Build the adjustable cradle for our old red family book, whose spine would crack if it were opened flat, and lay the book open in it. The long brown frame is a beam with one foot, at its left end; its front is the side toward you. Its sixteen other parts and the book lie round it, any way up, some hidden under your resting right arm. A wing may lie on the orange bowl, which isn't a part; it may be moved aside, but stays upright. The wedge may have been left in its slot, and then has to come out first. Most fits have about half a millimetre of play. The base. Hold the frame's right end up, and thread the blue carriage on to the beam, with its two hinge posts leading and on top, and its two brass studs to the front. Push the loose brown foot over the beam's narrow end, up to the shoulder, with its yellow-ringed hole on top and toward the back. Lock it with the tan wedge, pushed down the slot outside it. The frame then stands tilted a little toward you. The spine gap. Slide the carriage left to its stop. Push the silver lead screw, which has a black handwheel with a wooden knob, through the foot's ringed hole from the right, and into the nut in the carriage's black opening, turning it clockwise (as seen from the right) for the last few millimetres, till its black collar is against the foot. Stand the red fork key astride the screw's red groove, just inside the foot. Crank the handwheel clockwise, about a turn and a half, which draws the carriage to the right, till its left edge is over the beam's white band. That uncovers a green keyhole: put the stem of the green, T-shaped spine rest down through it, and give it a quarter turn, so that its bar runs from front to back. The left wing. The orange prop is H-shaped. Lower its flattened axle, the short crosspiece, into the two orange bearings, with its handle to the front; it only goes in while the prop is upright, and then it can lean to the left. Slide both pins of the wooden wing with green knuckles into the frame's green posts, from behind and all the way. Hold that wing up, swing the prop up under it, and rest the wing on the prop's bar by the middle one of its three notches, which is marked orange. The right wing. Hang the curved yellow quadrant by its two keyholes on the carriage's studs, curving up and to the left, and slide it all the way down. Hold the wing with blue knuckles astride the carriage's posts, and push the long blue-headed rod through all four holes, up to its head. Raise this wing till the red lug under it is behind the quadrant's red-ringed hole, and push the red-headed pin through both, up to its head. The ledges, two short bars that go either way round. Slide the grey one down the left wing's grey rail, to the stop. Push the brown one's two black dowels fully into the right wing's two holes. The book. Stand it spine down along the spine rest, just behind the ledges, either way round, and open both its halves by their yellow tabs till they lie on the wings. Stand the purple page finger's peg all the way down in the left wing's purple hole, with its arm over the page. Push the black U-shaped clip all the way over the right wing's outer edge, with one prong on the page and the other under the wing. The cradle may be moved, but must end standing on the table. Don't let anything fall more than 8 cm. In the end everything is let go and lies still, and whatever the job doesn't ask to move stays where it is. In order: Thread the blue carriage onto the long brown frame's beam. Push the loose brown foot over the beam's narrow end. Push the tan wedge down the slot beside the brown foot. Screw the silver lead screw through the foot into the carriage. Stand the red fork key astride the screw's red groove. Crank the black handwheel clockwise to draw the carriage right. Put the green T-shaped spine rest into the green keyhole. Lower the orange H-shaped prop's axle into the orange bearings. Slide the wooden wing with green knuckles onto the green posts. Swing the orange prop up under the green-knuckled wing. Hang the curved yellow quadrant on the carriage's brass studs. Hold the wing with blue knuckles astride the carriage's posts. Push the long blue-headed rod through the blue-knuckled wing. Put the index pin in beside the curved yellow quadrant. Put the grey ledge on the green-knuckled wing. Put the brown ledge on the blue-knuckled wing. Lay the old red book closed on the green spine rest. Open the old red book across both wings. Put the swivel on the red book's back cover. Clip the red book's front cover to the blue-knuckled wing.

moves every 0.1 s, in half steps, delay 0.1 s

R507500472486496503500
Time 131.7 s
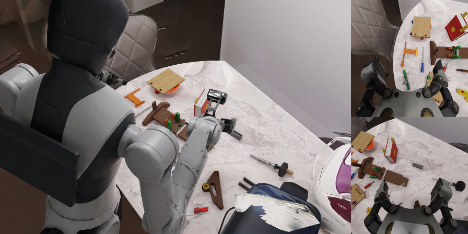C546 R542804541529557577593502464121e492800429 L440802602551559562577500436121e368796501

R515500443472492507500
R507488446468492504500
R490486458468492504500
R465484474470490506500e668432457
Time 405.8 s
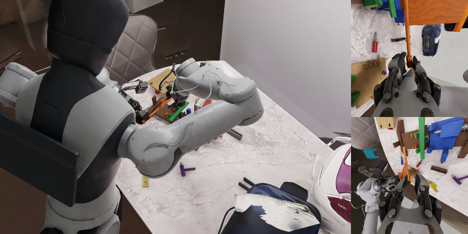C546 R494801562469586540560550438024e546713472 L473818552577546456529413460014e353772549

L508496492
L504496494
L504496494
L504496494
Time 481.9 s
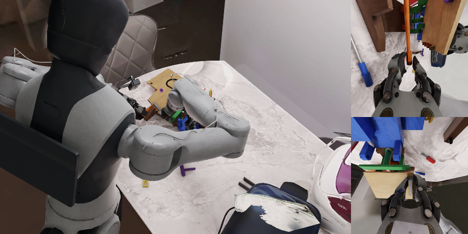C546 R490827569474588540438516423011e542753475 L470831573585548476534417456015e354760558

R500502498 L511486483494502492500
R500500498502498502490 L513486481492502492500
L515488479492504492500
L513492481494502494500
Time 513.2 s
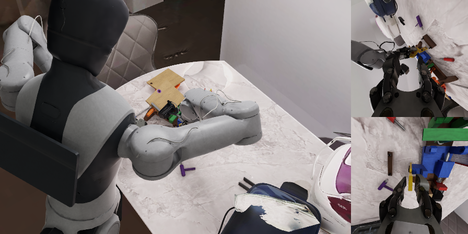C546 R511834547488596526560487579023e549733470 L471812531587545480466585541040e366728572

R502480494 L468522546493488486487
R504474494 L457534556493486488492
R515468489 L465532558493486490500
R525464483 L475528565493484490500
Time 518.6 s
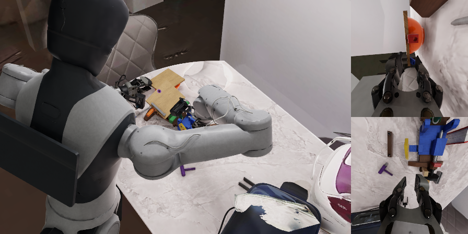C546 R522823539488596526560487579023e554728456 L473838630586511549489599496028e385773554

L508498506
L504496504
L502496502
L500496502
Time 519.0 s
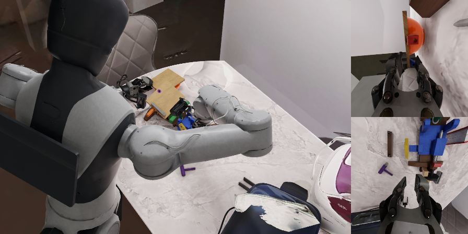C546 R522823539488596526560487579023e554728456 L474838630586511549489599495028e387774553

L500496502
L500496504
L502496502
L502496502
L502496502
L502496502
L502496502
L502496502
L502496502
L502494502500500500472
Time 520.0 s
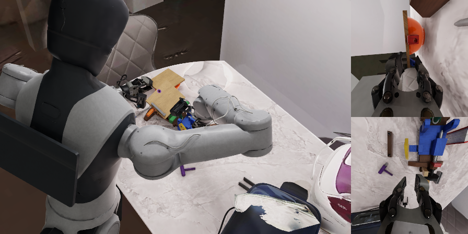C546 R522823539488596526560487579023e554728456 L474838630586511549490599495028e387774554

L500494502500500500472
L500494500500500500485
L500496500500500500493
L502494500500500500493
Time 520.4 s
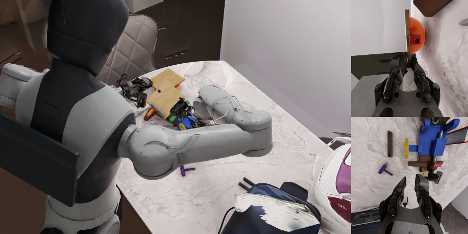C546 R522823539488596526560487579023e554728456 L474837631586511550490599495008e385773554

L502494500500500500493
L502496500
hold
hold
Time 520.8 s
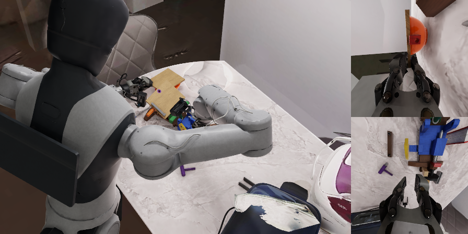C546 R522823539488596526560487579023e554728456 L474836631586511550490599495007e384772555

hold
L500492500
L500486500
L498476500
L498468498
L494454494
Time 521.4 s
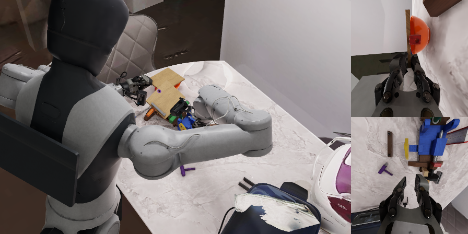C546 R522823539488596526560487579023e554728456 L474833631586512550489599495007e380770557

L491446490
L494464494
L500486496
hold
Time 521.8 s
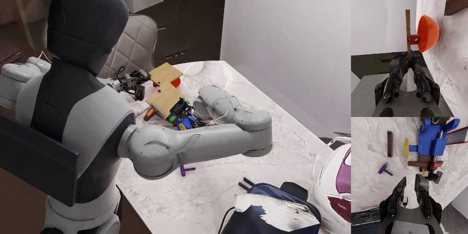C546 R522823539488596526560487579023e554728456 L472825630586511550490599495007e372764561

hold
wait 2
R498494504496506508500 L486474495
R496488508493510516500 L471448489496500498494
R501484516491514517500 L463434490
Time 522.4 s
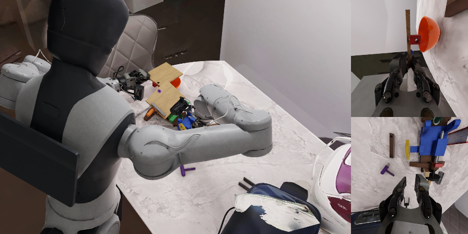C546 R521822539484596524563491577023e554728456 L471822628586512550489599494007e369762562

R501490512495510510500 L478456493
R499490514497508510500 L483458483496500496494
R497488512493512516500 L480450469494500496494
R499486516491514518500 L474436467494500496494
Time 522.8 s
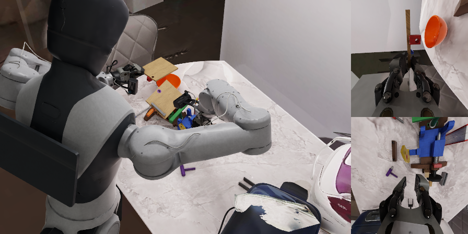C546 R520819541475595521569502572023e554728458 L465812625586512550491599491007e358755563

R501492512495508510500 L485458479
R501492512495510510500 L494464468496500494494
R495488510493512516500 L497462452494500494494
R499486514493514518500 L499456440494500494494
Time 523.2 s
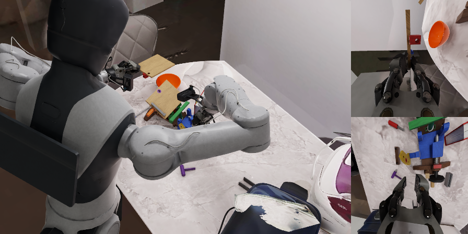C546 R520817543467593518574514566023e553728460 L462804619586512550494599487007e349749562

R499492510495508512500 L498470462
R501494510495508510500 L504476458496500494494
R495490512493512516500 L505474446496498492494
R497486516491514518500 L510472429494500492494e479506485
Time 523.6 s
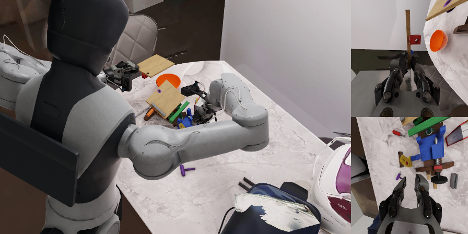C546 R519815545458589516576525559023e553728461 L462797610586510550498599485007e344747560

R499492510495510510500 L505486452494500496494e485508487
R499492512495510510500e498514506 L510488455496498494494
R495488512493512516500e496518508 L515490443496496492494
R497488516491514518500 L524488425493498490494
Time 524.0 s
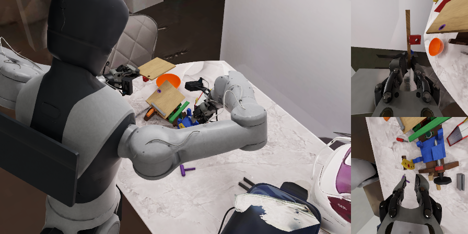C546 R518812547450585516578536551023e552730463 L464793599585508552502598482007e342748558

R499494510495508512500 L515496449496500494494
R499492510495508512500 L522506453496500494494
R495488510493514516500 L527516447496498494494
R497486514493514518500 L538518426494500492494
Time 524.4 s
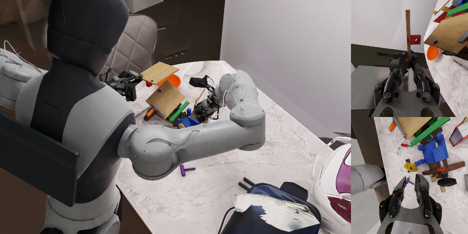C546 R517810549442580516577548543023e551732465 L468793589585505553507598480007e345751558

R499494510495508512500 L524514455494500496494
R501494512495510510500 L526518457496500496494
R495488512491512517500 L532526454498498496494
R497486514491514518500 L543534438494498494494
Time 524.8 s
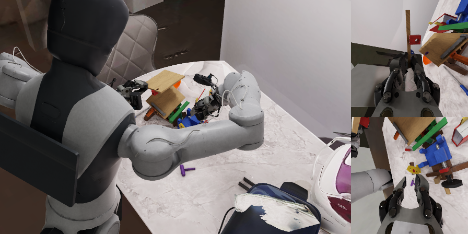C546 R516807551434574517574558535023e551733466 L474796579584503554511597477007e350758558

R499494510495510510500 L526524463e525542485
R497490512493512516500 L511512483e505520488
R493482518487518527500
R495482522485522529500
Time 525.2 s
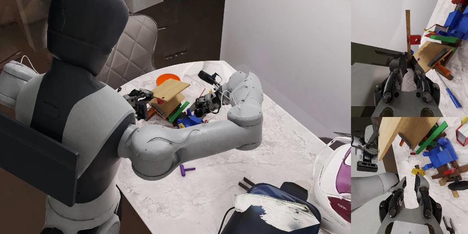C546 R515804553427565519568569524023e550736468 L478799572584503555513596475007e355765556

R493482520485522529500
R495480520485522529500
R495480520485522529500
R493482520485522529500
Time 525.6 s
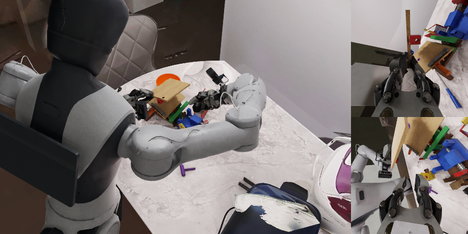C546 R514799557417550525553584506023e549739470 L478799572584503555513596475007e355765556

R493482520485522529500
R493482518485522529500
R495480518485522529500
R493482520487522529500
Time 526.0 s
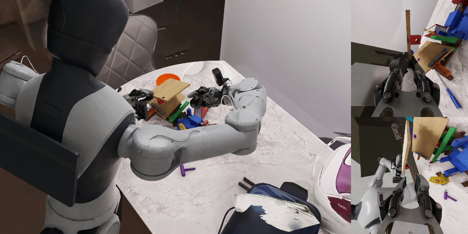C546 R512794561413535534534594489023e548743469 L478799572584503555513596475007e355765556

R489486519489518525500
R491494511493510516500
R490500509496504506500
R488504509
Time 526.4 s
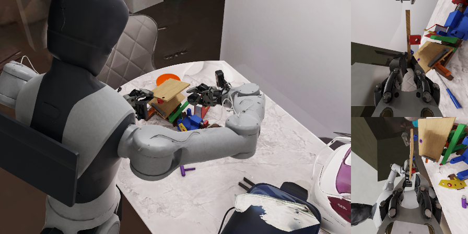C546 R511791565413525542518596480023e548745468 L478799572584503555513596475007e355765556

R486502509
R484504507
R484504507
R484504507
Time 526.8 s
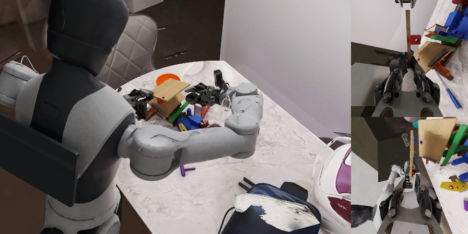C546 R509792566413525542518596480023e548746469 L478799572584503555513596475007e355765556

R488504505
R494504502
R496502502
hold
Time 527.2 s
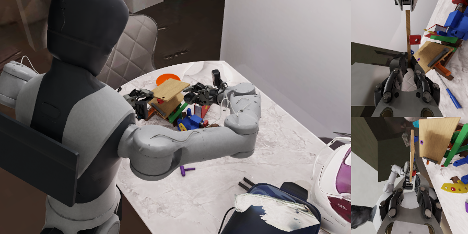C546 R507792567413525542518596480023e548746469 L478799572584503555513596475007e355765556

hold
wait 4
R486506509500502502500
R475512517
R465512518498498504500
